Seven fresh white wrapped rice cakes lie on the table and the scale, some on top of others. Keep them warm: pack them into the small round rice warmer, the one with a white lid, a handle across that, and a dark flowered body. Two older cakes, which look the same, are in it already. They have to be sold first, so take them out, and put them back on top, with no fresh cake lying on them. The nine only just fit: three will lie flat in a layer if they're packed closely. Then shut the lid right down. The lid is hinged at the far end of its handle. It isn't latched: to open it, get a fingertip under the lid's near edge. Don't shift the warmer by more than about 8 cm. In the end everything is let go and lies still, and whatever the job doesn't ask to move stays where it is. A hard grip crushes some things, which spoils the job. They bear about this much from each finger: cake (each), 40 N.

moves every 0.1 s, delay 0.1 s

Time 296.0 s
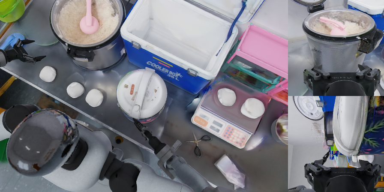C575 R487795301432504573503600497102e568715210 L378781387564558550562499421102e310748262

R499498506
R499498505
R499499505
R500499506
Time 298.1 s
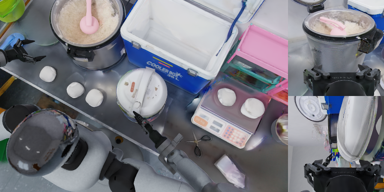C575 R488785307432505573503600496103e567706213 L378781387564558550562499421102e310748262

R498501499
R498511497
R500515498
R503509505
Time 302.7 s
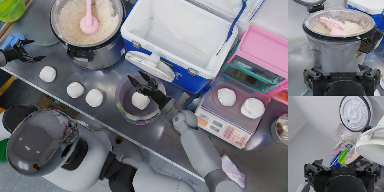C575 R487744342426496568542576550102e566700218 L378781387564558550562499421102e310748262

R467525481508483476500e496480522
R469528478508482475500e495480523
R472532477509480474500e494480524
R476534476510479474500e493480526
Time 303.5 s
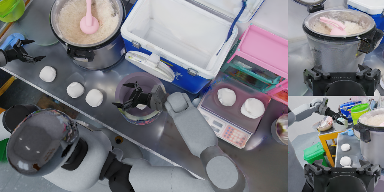C575 R469770325415547525538521590102e561684237 L378781387564558550562499421102e310748262

R506538482511474474500e485481529
R511537484510474474500e484483529
R515534488510473475500e483484528
R518531493510473477500e482485528
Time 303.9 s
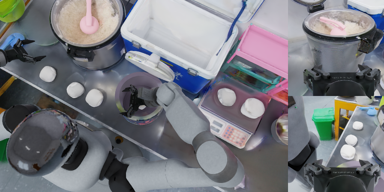C575 R473785318433574506505496600102e555676248 L378781387564558550562499421102e310748262

R520527498510474478500e482486527
R522523502510474478500e481487525
R521519506509474480500e481489524
R520515510509475481500e481490524
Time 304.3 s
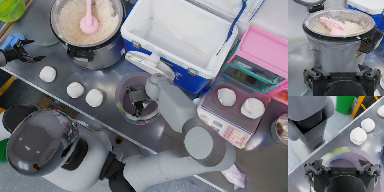C575 R483795318460591498464486592102e547670258 L378781387564558550562499421102e310748262

R519512513508477482500e481491522
R516509515508478484500e482492520
R514506517507479485500e483494519
R511504516506481487500e484495517
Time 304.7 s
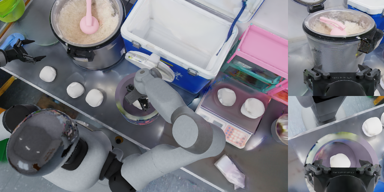C575 R491799325485599500433489574102e540667266 L378781387564558550562499421102e310748262

R508503516505483488500e485496515
R506502515505485490500e487497513
R503501513504487492500e489498511
R502501510503490494500e491498509
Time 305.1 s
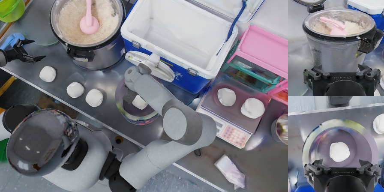C575 R495800331500600506417497555102e534665272 L378781387564558550562499421102e310748262

R501501508502493495500e493499507
R499501504501496497500e496500504
R499501501e499500502
R499502499
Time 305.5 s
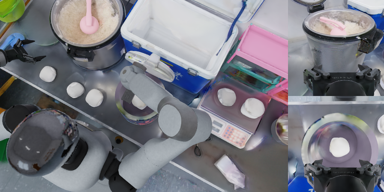C575 R496799334506599509412501548102e532664274 L378781387564558550562499421102e310748262

R499502499
R499502498
R499502498
R499501498
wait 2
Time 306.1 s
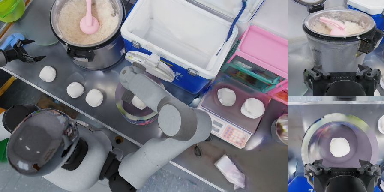C575 R496800334506599509412501548102e532665274 L378781387564558550562499421102e310748262

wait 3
R501506501501498500500e502503503
R503520503501492500500e503510512
R503536501500486499500e504518523
R501546497498483499500e504523529
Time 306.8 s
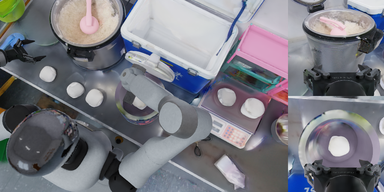C575 R496805336505599512408500540102e533667277 L378781387564558550562499421102e310748262

R497544493498484501500e503523527
R497530492498489501500e502516517
R499513494498496500500e501507507
R500503498
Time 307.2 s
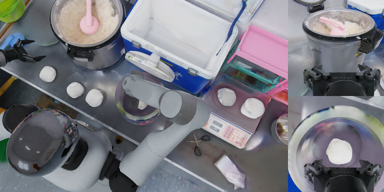C575 R495818334503599511402500522102e534674285 L378781387564558550562499421102e310748262

R501500500
hold
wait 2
R502514501501497500500
R502527502501494500500
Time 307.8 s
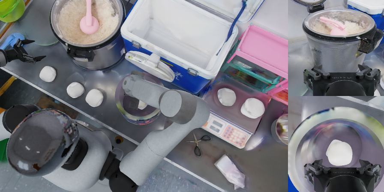C575 R495820334503599511402501521102e535676287 L378781387564558550562499421102e310748262

R501536497499497500500e521538516
R501535498e525543514
R497522498499501502494
R498507499499500501494
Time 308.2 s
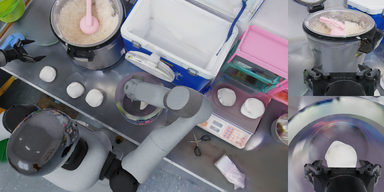C575 R496832334503599511401501517102e540687292 L378781387564558550562499421102e310748262

R500499502500500500488
R500499501500500500488
R500500501500500500488
R501500501501500500488
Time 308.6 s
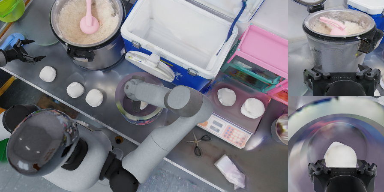C575 R495833334502599511401500517088e541689292 L378781387564558550562499421102e310748262

R501500500500500500488
R500500498500500500488
R500500500500500500488
R500500500500500500488
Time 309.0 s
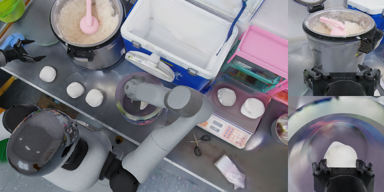C575 R495833334502599511401500517076e541689292 L378781387564558550562499421102e310748262

R500500500500500500488
R500500500500500500488
R500500500500500500494
R500500500500500500494
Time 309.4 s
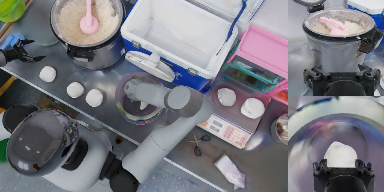C575 R495833334502599511401501517073e541688292 L378781387564558550562499421102e310748262

R500477499500500500494
R499454498500500500504
R498441501e508470462
R498441500e509474461
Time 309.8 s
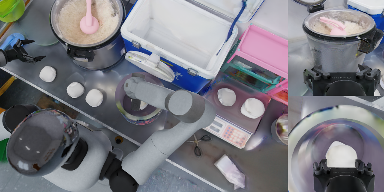C575 R496821333503599510401501517073e541681286 L378781387564558550562499421102e310748262

R497442499
R498441500
R499464501
R500487503
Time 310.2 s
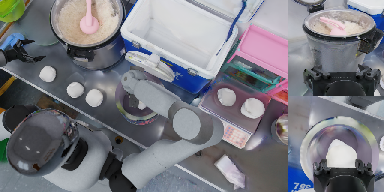C575 R495800332502599510401500517073e542672272 L378781387564558550562499421102e310748262

hold
hold
R514500494500503498500e503498491
R548499480501511494500e510493468
R580498459502521491500e516491440
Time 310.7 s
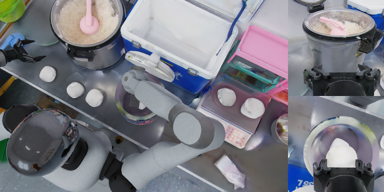C575 R499798330505599511402503520073e543670266 L378781387564558550562499421102e310748262

R588500438502526492500e519494421
R570504427501526495500e517502418
R542508432501522498500e513508430
R517508454500513501500e508509454
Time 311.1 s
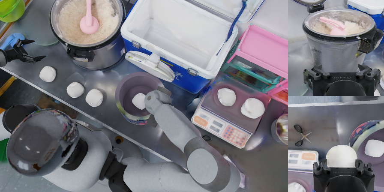C575 R532799304519598509417511555073e549669239 L378781387564558550562499421102e310748262

R504504480500505501500e503504480
R502500496
hold
hold
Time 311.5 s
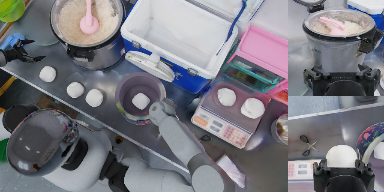C575 R532801299518598508420510559073e551671231 L378781387564558550562499421102e310748262

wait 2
R501506500500501501500e502502504
R503525497500503502500e508508513
R505548492500506504500e515517524
R506567481499508506500e520525532
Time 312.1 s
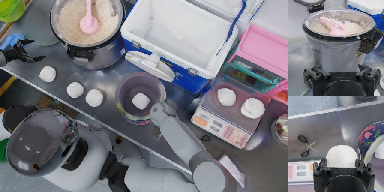C575 R534807299517598509421508561073e553673234 L378781387564558550562499421102e310748262

R505577470499507506500e522532534
R503577460498506506500e522537533
R498569455497504506500e519537528
R497553459498502504500e514532522
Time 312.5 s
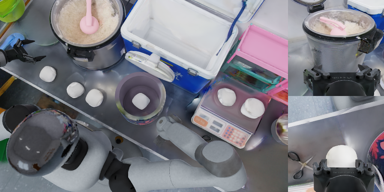C575 R535835289510599509426502567073e561684246 L378781387564558550562499421102e310748262

R497533470e509521513
R498514485e504510506
R500504497
hold
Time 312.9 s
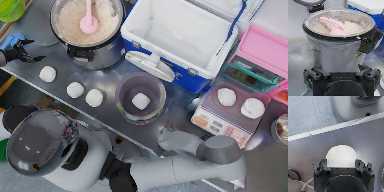C575 R534846280508599508427501568074e564692251 L378781387564558550562499421102e310748262

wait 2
R500508501
R500515501500499500500
R500511500500499501528
R500504500500500500528
